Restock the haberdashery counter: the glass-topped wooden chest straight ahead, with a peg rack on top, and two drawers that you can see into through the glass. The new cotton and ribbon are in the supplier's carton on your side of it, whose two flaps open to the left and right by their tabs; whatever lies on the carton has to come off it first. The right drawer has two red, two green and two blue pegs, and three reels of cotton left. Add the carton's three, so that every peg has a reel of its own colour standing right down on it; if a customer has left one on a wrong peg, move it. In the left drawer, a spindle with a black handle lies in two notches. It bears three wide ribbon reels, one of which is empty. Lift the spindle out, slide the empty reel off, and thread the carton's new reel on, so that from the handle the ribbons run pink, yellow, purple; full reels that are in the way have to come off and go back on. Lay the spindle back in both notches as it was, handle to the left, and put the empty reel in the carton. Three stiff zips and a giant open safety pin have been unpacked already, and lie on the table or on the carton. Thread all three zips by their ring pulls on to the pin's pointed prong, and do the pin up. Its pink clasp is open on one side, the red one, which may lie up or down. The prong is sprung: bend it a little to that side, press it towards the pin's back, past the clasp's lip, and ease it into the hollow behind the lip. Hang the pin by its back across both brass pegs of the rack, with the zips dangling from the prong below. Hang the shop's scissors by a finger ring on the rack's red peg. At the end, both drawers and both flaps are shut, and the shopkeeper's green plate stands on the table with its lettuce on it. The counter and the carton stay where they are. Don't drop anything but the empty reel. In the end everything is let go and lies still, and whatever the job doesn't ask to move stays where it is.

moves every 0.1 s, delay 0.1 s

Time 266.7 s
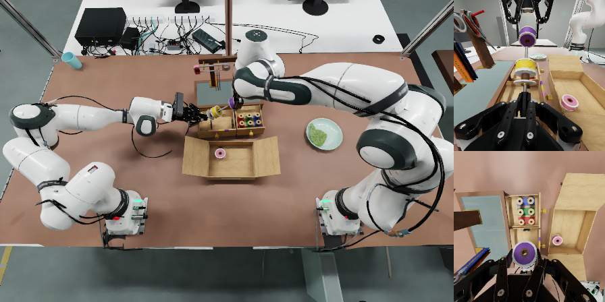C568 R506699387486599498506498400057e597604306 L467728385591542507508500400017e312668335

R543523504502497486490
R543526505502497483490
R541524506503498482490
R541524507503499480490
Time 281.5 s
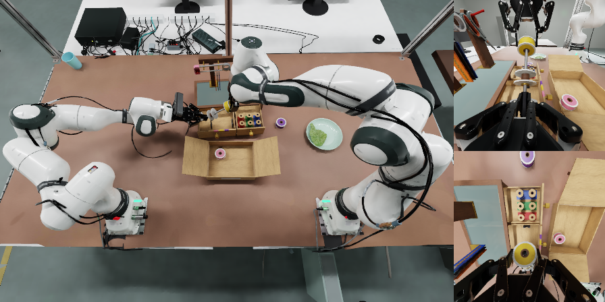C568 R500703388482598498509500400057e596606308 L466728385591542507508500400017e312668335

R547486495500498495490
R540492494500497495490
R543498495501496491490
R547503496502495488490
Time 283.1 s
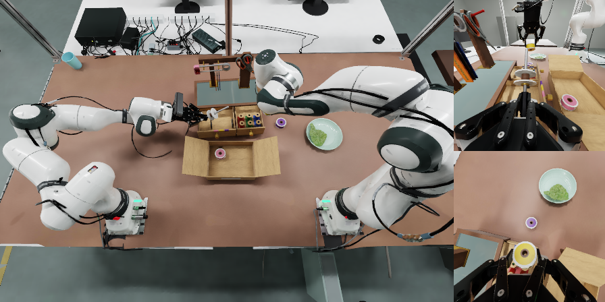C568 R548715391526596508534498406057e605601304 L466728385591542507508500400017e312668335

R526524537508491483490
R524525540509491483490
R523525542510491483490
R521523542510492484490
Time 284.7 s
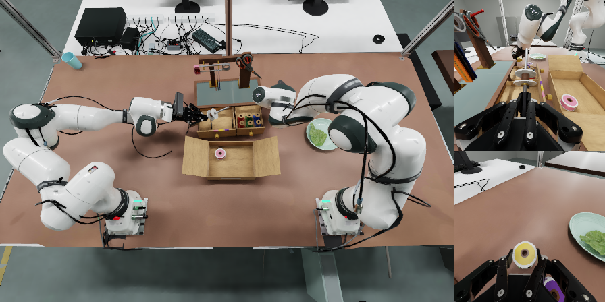C568 R579747418557574536557496418057e589616320 L467728385591542507508500400017e312668335

R499511524506499497490
R498510523506499497490
R498509523507499498490
R498508522507499498490
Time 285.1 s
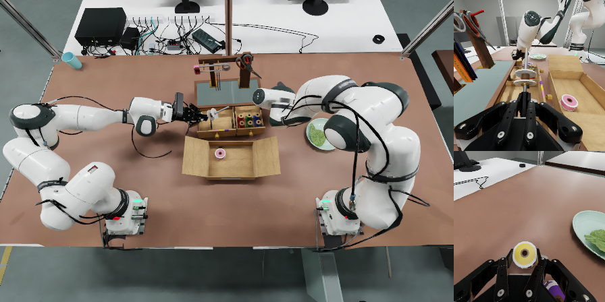C568 R579750418557574536557496418057e588618322 L467728385591542507508500400017e312668335

R498507522507500498490
R499504522506500498490
R498503522506499498490
R498503522506499498490
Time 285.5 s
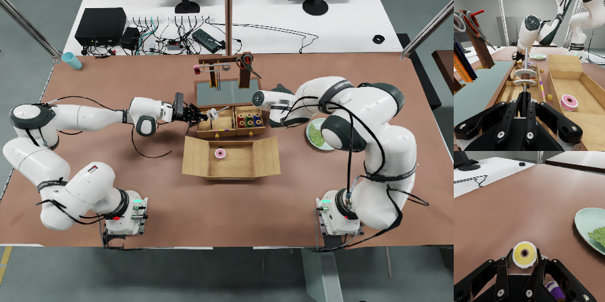C568 R579753419557574536557496418057e587620323 L467728385591542507508500400017e312668335

R498501521506499498490
R498500521506499498490
R498500521506499498490
R498500521506499498490
R498500521506499498490
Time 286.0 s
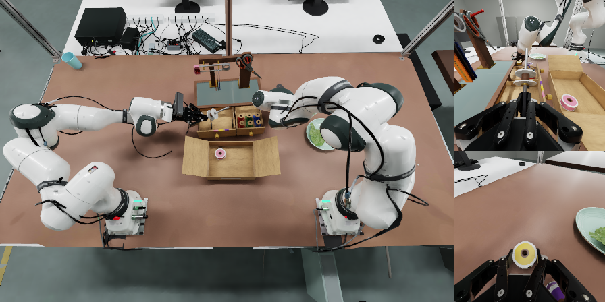C568 R579754419557573536557496418057e586621323 L467728385591542507508500400017e312668335

R499500518505499498490
R499500513503500498490
R499499507
R499499502
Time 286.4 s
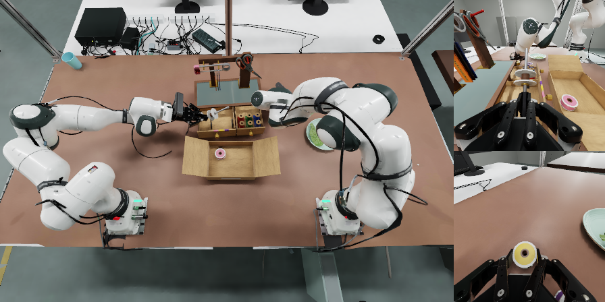C568 R579754424558571540557499418057e585623324 L467728385591542507508500400017e312668335

R500499498
R501499497
R501499496
R501499496
R501499497
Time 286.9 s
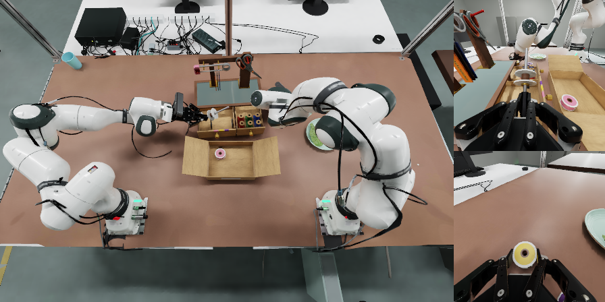C568 R578754425558571540557499418057e585624325 L467728385591542507508500400017e312668335

R501499497
R501499498
R501499498
R501499499
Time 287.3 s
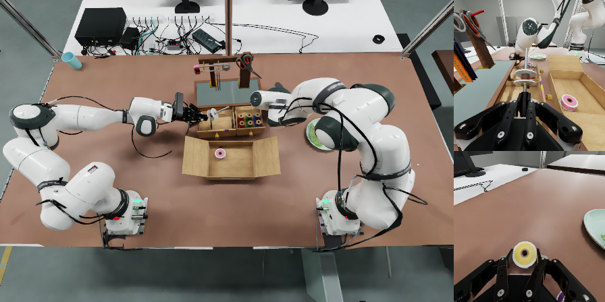C568 R578754424559570540557499418057e584624324 L467728385591542507508500400017e312668335

R501499499
R501499499
R501499498
R500499498
R500499498
R500499498
hold
R500499498500500501519
R500499499500500501519
R500499499500500501519
R500499499500500501515
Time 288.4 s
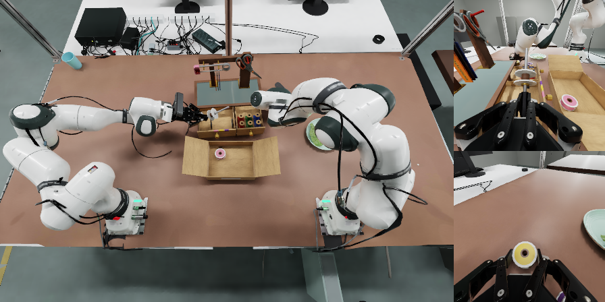C568 R579754424559570540557499418068e584624324 L467728385591542507508500400017e312668335

R489485490
R479470482
R479453471497503506500
R483441463493506509500
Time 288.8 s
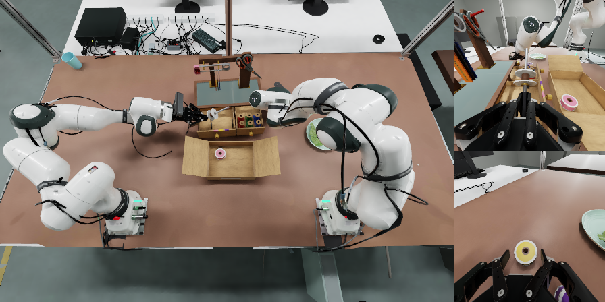C568 R576750423558571540557500418076e586621322 L467728385591542507508500400017e312668335

R484435458490508513500
R485433458488508516500
R475438459489508517500
R466443460489508518500
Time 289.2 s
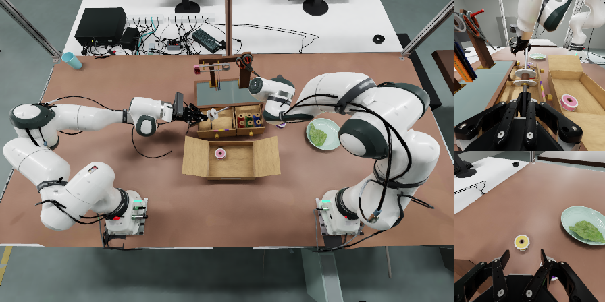C568 R569732412552580530549501413076e594610313 L467728385591542507508500400017e312668335

R455451464490508517500
R448457468490508517500
R449465477492507515500
R451472485493506513500
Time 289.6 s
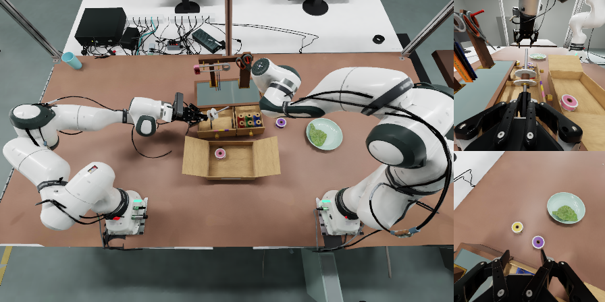C568 R556717399538591517539501408076e602602306 L467728385591542507508500400017e312668335

R454476490494505512500
R467484495495503508500
R466485496495503508500
R462484495495504509500
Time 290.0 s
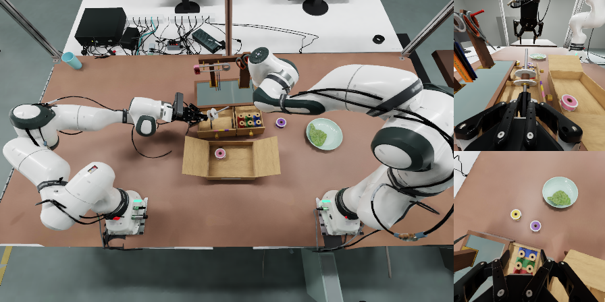C568 R544710393527596510533501406076e603601304 L467728385591542507508500400017e312668335

R456482494495505511500
R464485497496504508500
R462487498497504508500
R459488497497506509500
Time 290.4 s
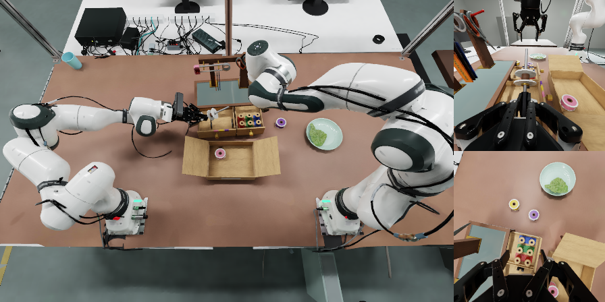C568 R534706390518598506529500404076e602601304 L467728385591542507508500400017e312668335

R452488496496507511500
R460491500497505508500
R457494502497505509500
R453496503497506509500
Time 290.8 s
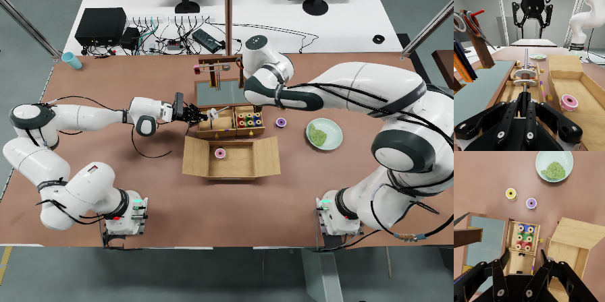C568 R524701386509600502524500403076e602601304 L467728385591542507508500400017e312668335

R446497502497507511500
R454498505498505509500
R452500506499505509500
R449502507499505510500
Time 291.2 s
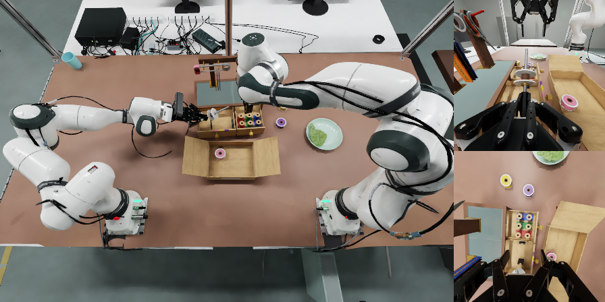C568 R513700383500600499519499402076e600603305 L467728385591542507508500400017e312668335

R443502506499506512500
R453503507499505509500
R452506509499504508500
R450509510499504507500
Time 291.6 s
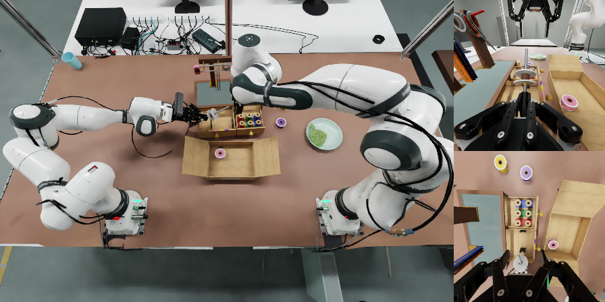C568 R501700382490600498514500401076e596605306 L467728385591542507508500400017e312668335

R443511511499504507500
R452510511499503505500
R452517512499502504500
R452521514499502504500
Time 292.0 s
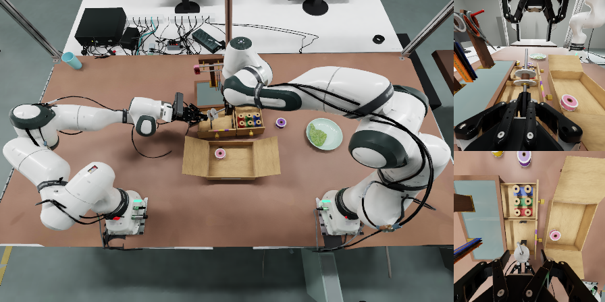C568 R490702382486599498511500401076e591608309 L467728385591542507508500400017e312668335

R457521514499501504500
R464526513499501503500
R472528511
R478528510
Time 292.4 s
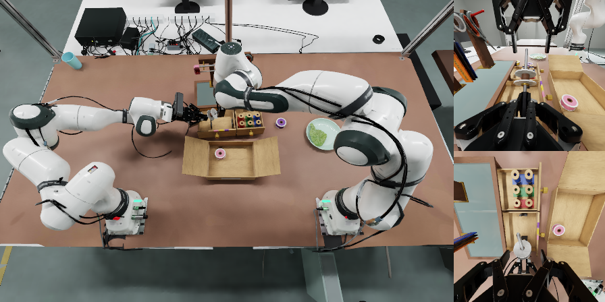C568 R482708383484599498510500400076e586614312 L467728385591542507508500400017e312668335

R482522509
R484518508
R485514507
R485513507
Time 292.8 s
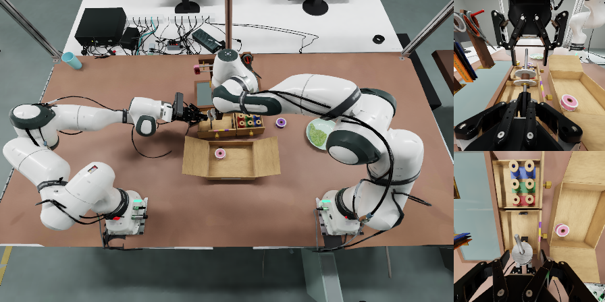C568 R480714384484599498510499400076e583617313 L467728385591542507508500400017e312668335

R486512507
R486513507
R487511507
R487511507
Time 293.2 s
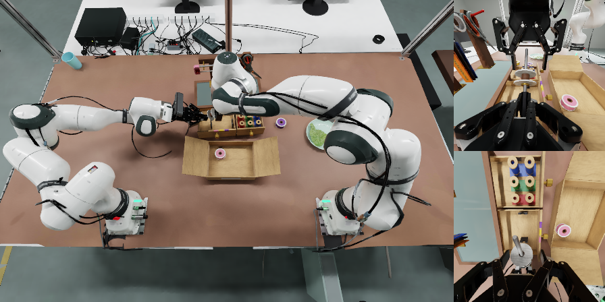C568 R479717384484599498510500400076e582618314 L467728385591542507508500400017e312668335

R486511506
R487509506
R487507506
R488505507
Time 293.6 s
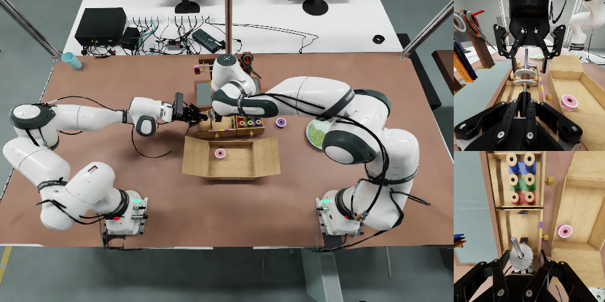C568 R479719384484599498510500400076e581619314 L467728385591542507508500400017e312668335

R488504507
R488504507
R488504507
R489504506
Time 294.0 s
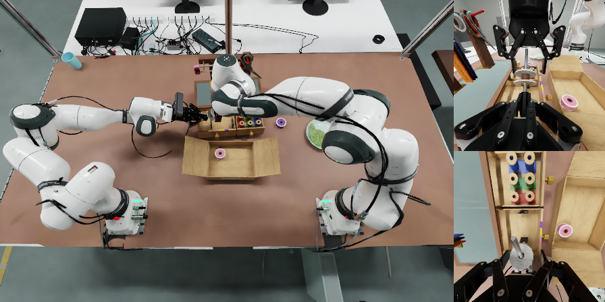C568 R478719384484599498510500400076e581619315 L467728385591542507508500400017e312668335

R492503506
R496502504
R499500503
R502498501
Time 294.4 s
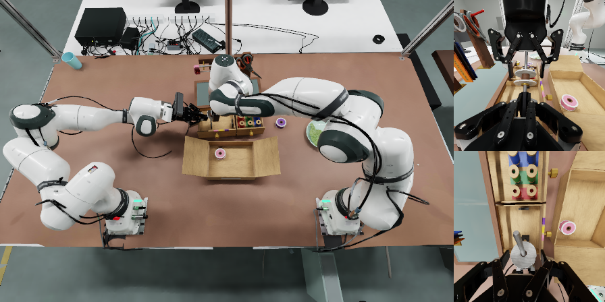C568 R475721385482598498509499400076e580622316 L467728385591542507508500400017e312668335

R502497499
R502498497
R502498497
R503499497
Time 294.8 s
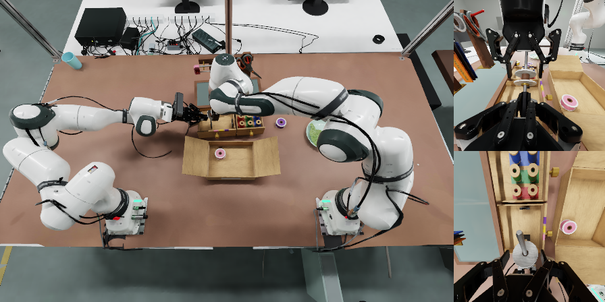C568 R475721386482598498509499400076e580622317 L467728385591542507508500400017e312668335

R503499498
R504499498
R504499498
R504499498
R504499498
R504499498
R503499498
R503499498
R502500499
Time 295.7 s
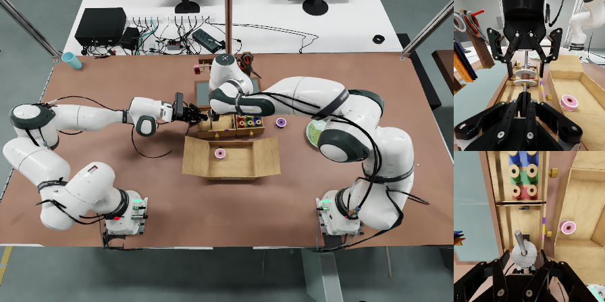C568 R475720385482598497509499400076e580622316 L467728385591542507508500400017e312668335

hold
hold
hold
hold
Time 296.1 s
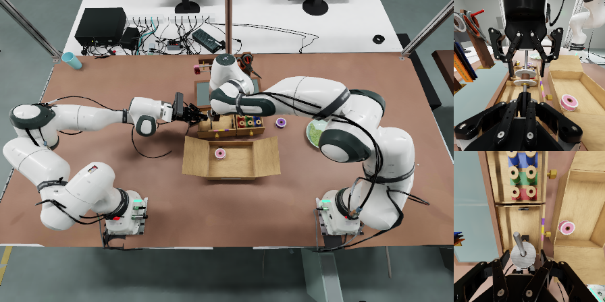C568 R476720385482598497509499400076e580621316 L467728385591542507508500400017e312668335

hold
R500500501501500500460
R500500502501500500460
R500499502501500500460
R500499502500500500460
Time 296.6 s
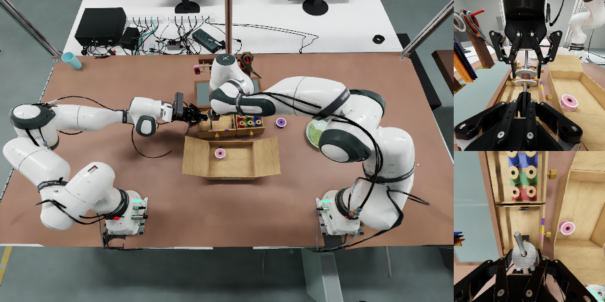C568 R476720385482598497509499400059e580621316 L467728385591542507508500400017e312668335

R500500500500499500460
R500499500500499500460
R500499500500499500460
hold
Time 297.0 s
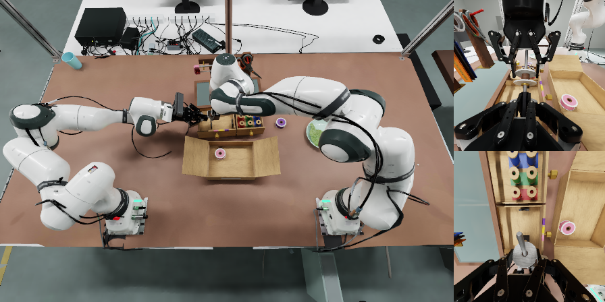C568 R476720385482598497509499400057e580621316 L467728385591542507508500400017e312668335

R506495501
R512491501
R522485502
R532480502
R538476502
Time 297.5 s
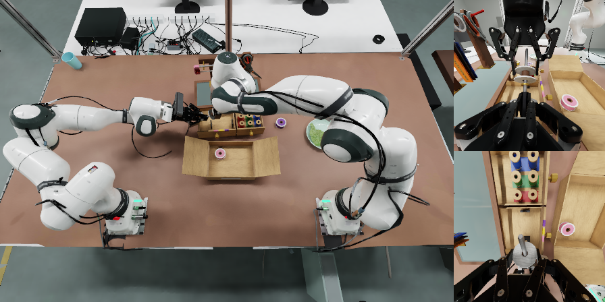C568 R478718386482598498510500400057e582619316 L467728385591542507508500400017e312668335

R541473501
R541473500
R540474500 L501500498
R539475499 L501500498
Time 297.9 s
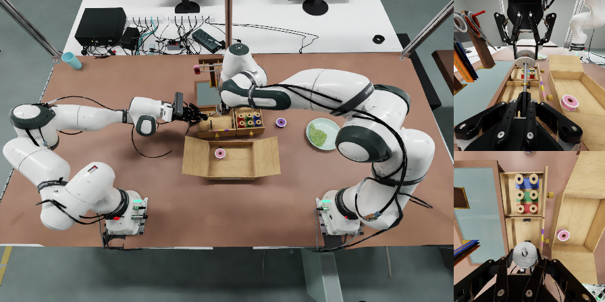C568 R489710388483599498510500400057e589612313 L466727386591541507508500400017e312668335

R538476499 L501500498
R537476499 L501501498
R537476499 L501501498
R531480484500499496490 L501501498
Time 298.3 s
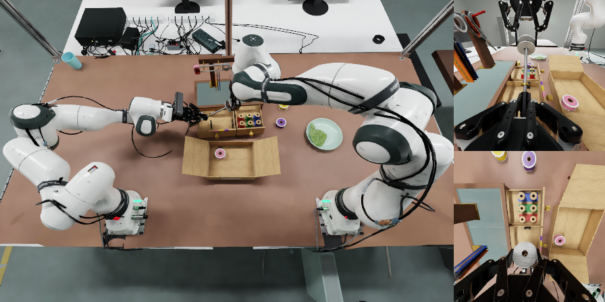C568 R500703389483599498510500400057e596606309 L466727386591541507508500400017e312668335

R525484469500497490490 L501500498
R516490470501497490490 L500500498
R510503467503497486490
R507515467504497482490
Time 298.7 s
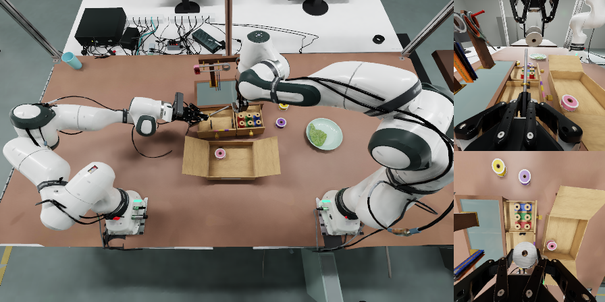C568 R508698382490599496513498401057e601602305 L467727385591541507508500400017e312668336

R505517475504498484490
R503521474504497482490
R503525475505496480490
R501522484505497484490
